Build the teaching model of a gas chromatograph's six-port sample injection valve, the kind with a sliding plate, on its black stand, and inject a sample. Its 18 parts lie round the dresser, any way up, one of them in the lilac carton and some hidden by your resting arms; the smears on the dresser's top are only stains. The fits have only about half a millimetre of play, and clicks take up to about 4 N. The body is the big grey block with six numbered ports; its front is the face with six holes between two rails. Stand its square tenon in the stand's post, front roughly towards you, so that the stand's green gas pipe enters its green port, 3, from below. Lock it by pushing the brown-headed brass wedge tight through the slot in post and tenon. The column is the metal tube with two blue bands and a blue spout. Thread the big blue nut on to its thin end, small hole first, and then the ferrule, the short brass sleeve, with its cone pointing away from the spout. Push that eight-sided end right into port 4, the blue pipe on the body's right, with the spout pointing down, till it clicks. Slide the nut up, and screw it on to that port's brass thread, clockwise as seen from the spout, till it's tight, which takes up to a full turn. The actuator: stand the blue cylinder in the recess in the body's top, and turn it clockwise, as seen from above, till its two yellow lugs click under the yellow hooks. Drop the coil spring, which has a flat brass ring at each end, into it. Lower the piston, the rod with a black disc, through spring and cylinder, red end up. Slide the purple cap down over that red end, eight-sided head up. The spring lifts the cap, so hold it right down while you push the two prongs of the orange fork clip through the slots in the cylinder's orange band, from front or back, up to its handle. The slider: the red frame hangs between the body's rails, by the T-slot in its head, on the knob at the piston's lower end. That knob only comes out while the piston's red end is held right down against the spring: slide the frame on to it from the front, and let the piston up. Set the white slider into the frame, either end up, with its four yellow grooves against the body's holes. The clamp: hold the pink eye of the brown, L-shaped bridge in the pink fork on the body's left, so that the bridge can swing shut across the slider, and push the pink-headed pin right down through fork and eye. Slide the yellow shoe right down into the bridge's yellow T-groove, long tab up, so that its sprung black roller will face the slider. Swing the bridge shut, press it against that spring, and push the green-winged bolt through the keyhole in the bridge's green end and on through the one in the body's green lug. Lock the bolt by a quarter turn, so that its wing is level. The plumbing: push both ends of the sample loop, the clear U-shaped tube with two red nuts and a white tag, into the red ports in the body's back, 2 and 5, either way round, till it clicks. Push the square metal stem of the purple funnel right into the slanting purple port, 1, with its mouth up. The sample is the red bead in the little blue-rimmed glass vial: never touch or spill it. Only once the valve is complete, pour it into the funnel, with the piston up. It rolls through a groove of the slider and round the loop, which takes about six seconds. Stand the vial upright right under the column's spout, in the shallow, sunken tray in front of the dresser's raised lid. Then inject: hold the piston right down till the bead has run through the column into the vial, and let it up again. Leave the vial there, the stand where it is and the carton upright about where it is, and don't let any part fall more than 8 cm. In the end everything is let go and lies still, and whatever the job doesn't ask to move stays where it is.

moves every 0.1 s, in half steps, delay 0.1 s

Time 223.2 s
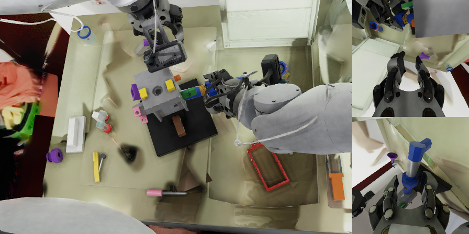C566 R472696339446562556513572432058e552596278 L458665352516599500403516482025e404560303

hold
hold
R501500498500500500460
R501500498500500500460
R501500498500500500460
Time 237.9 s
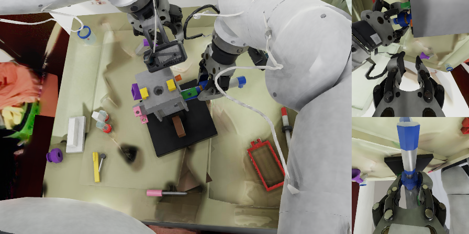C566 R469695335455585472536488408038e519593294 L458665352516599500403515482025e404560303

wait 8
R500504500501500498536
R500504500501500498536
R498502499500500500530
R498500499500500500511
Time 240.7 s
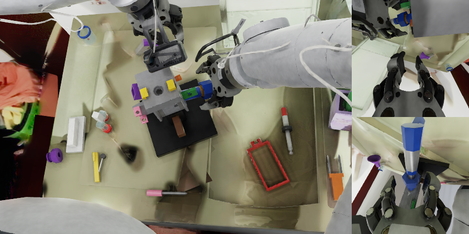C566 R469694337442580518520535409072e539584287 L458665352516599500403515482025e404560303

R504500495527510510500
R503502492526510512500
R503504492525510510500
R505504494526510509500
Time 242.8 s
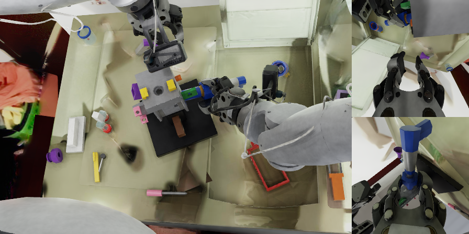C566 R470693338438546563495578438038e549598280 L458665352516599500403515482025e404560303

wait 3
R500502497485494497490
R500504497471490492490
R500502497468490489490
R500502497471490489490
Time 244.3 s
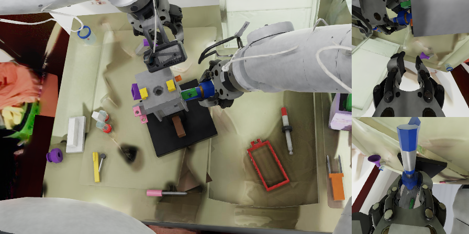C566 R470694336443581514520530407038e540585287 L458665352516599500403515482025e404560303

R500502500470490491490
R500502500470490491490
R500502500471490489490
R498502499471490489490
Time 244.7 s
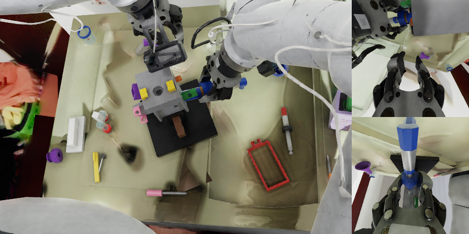C566 R470694335449586490529506404038e532587290 L458665352516599500403515482025e404560303

R499502502483494493490
R498502503
hold
hold
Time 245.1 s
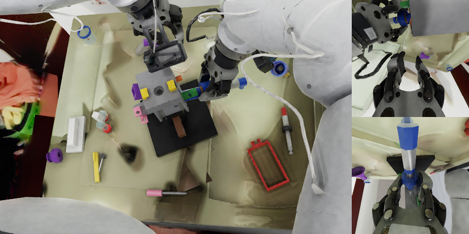C566 R470694335453586480532495405038e525590293 L458665352516599500403515482025e404560303

hold
R497500500502500501536
R497500500502500501536
R498500499499500502530
R502500501500500500511
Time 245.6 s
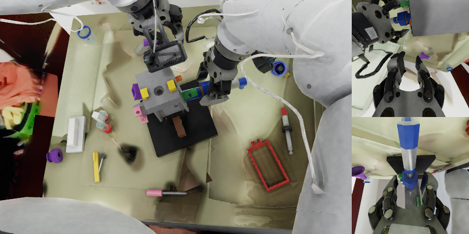C566 R470695335453586480532496405066e525590293 L458665352516599500403515482025e404560303

hold
hold
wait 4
R499498502511504505500
R498500503525508510500
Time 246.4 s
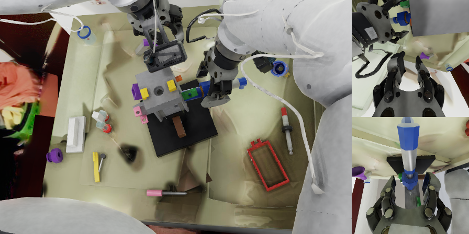C566 R470695335453586482532498405072e527589292 L458665352516599500403515482025e404560303

R501498498529510511500
R501496496529510511500
R501496496528510513500
R501498496528510513500
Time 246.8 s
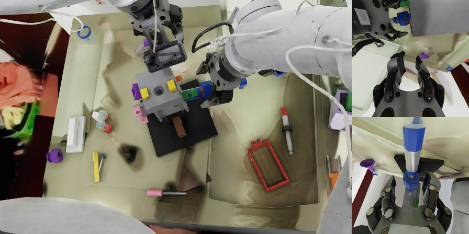C566 R469695337446584505525521405072e536586289 L458665352516599500403515482025e404560303

R502500497527510510500
R501500496527508510500
R502502494527508510500
R502504494526510512500
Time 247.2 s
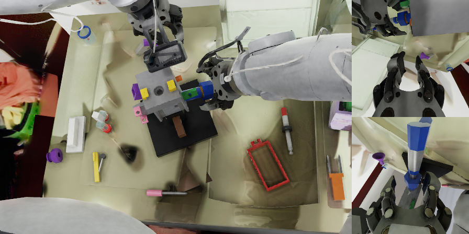C566 R469694338440576527516544412072e544587284 L458665352516599500403515482025e404560303

R502504494526510512500
R503504492527508510500
R502506494527508510500
R502506494527510510500
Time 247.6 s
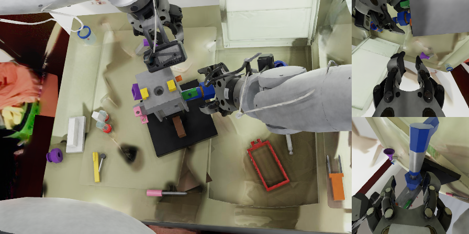C566 R469693339437562547506564423072e549592281 L458665352516599500403515482025e404560303

R500506493527510510500
R499506492527508510500
R501510491514504505500e507532487
R503512492e507516490
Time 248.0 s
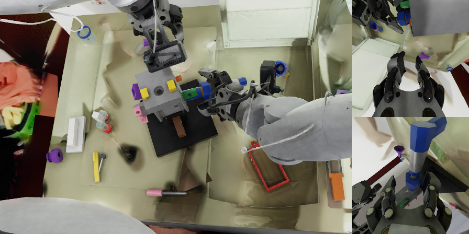C566 R469693338437547562497578437072e550598279 L458665352516599500403515482025e404560303

hold
hold
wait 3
R500500500500500500495
R500500500500500500495
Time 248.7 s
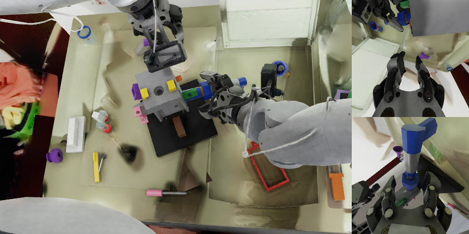C566 R469694338437547562496578437071e551600278 L458665352516599500403515482025e404560303

R500500500500500500494
R500500500500500500494
R500500500500500500494
R500500500500500500494
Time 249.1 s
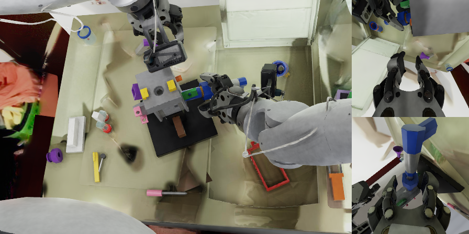C566 R469694338437547562496578438063e551600278 L458665352516599500403515482025e404560303

R500500500500500500494
R500500500500500500494
R500500500500500500494
R500500500500500500494
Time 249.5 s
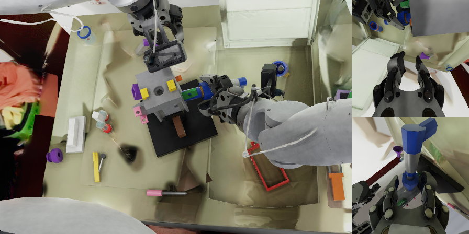C566 R469694338437547562496578438055e551600278 L458665352516599500403515482025e404560303

R500500500500500500494
R500500500500500500494
R500500500500500500494
R500500500500500500494
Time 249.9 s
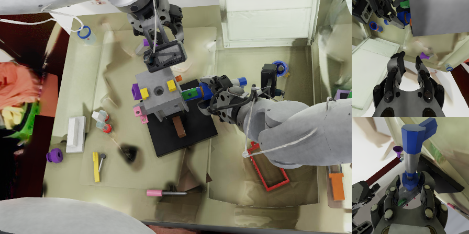C566 R469694338437547562496578438047e551600278 L458665352516599500403515482025e404560303

R500500500500500500494
R500500500500500500494
R500500500500500500494
R500500500500500500494
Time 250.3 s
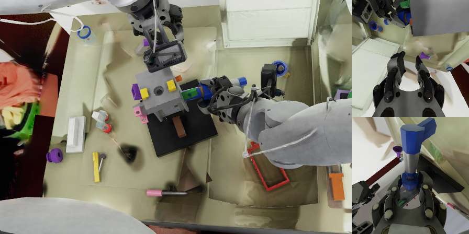C566 R469694338437547562496578437039e551600278 L458665352516599500403515482025e404560303

R500500500500500500494
R500500500500500500495
R500500500500500500495
R500500500500500500507
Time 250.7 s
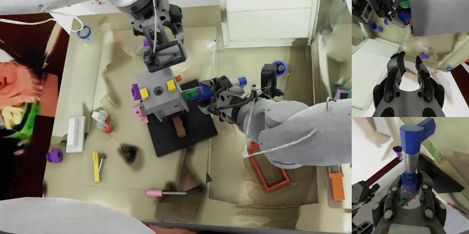C566 R469694338437547562496578437038e551600278 L458665352516599500403515482025e404560303

hold
hold
hold
R500502500488496496500
R500502497474492491500
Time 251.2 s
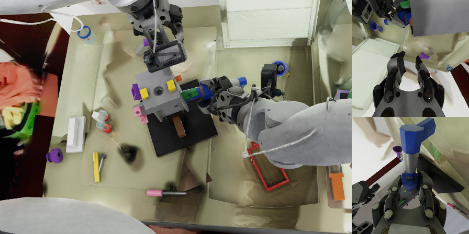C566 R469694338437548561497577436038e550599278 L458665352516599500403515482025e404560303

R498500499470490491500
R500500500470490491500
R500500500470490491500
R500500500471490489500
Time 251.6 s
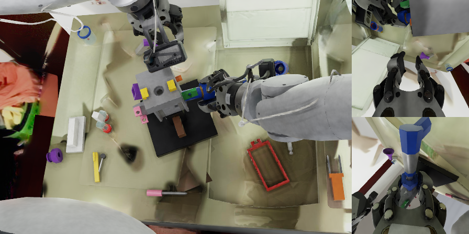C566 R469695337437564544506561421038e550593280 L458665352516599500403515482025e404560303

R500500500471490489500
R500500500471490489500
R498500499473490490500
R498500499471490492500e473498517
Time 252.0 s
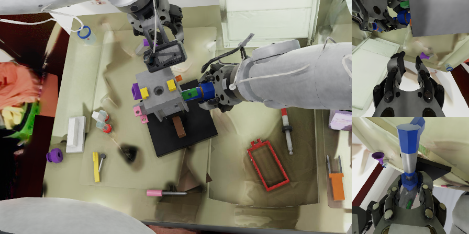C566 R469695336440576524517541410039e545589284 L458665352516599500403515482025e404560303

R498500499470490491500e467502518
R498502499470492491507
R498504499471490489500
R500506497471490489500
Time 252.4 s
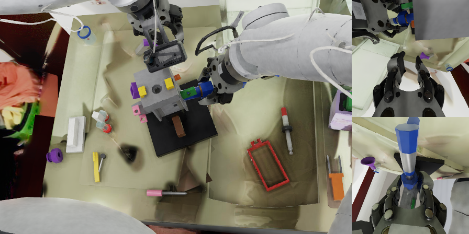C566 R469694336444583502525519405042e539588287 L458665352516599500403515482025e404560303

R498506499483494493507
R499506502
R498506499
R498504499
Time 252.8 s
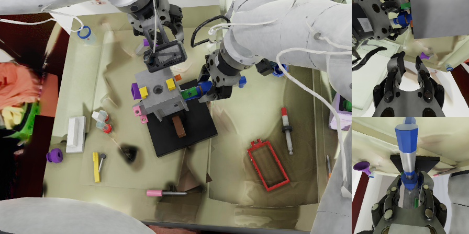C566 R469695336448585491529508405042e533589290 L458665352516599500403515482025e404560303

R498504499
R498504499
R498504499
R498504499
R498504499
R498504499
R498504499
R498504499
R498504499
R498504499500500500527
R498504499500500500527
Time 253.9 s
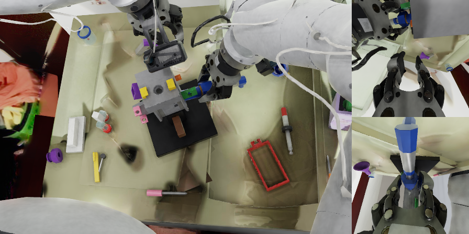C566 R469695336447585491529508405046e533589290 L458665352516599500403515482025e404560303

R500502497500500500517
hold
hold
hold
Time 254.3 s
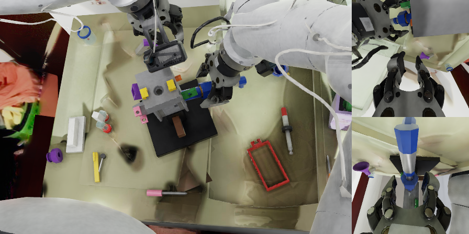C566 R469695335447585491529508405068e533589290 L458665352516599500403515482025e404560303

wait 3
R521464505
R545430510
R535446516
R514480508
R499500494
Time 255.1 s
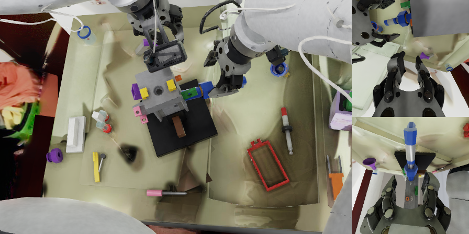C566 R475686337447585492528508404068e537583288 L458665352516599500403515482025e404560303

hold
hold
hold
R518506506506488492493
R537514514513476482493
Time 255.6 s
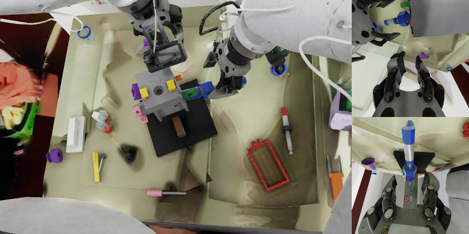C566 R476687336449585491531508405067e537583288 L458665352516599500403515482025e404560303

R543516519515472479495
R542516518517472480500
R540516519517472480500
R542516518515472479500e470482511
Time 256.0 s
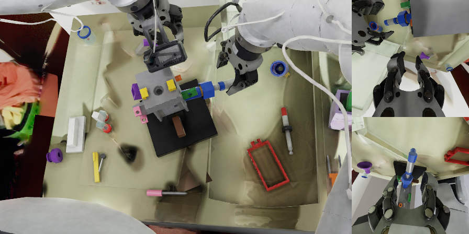C566 R485691339463593492550513415061e534582290 L458665352516599500403515482025e404560303

R542516518515472479500e470480511
R544516517516472477500
R542516518516472477500
R541516515515472479500
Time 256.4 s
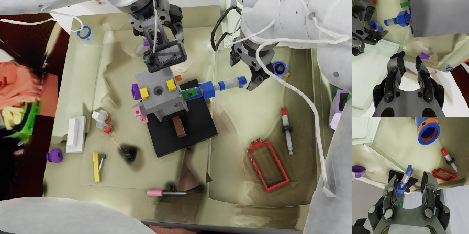C566 R494694343479598498568513428061e530579291 L458665352516599500403515482025e404560303

R539516514515470479500
R543516516515472479500
R521510508509484487500
R521510505508486489500
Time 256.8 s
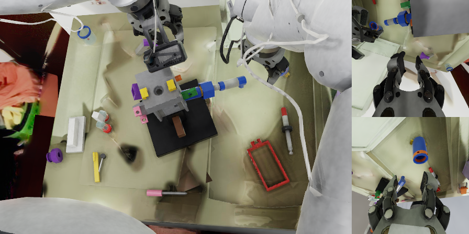C566 R502697346493600506582509444061e527578292 L458665352516599500403515482025e404560303

R523510509509482487500
R526510509509482487500
R514506505505490494500
R510506503504492495500
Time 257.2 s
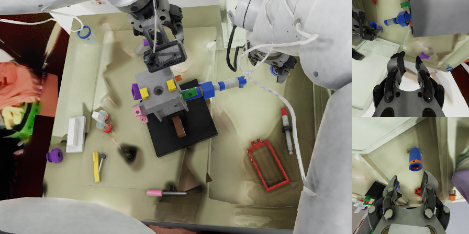C566 R507699348500599511588505454061e526577292 L458665352516599500403515482025e404560303

R511506505505490494500
R512506504505490494500
R512506504505492494500
R512506504505492494500
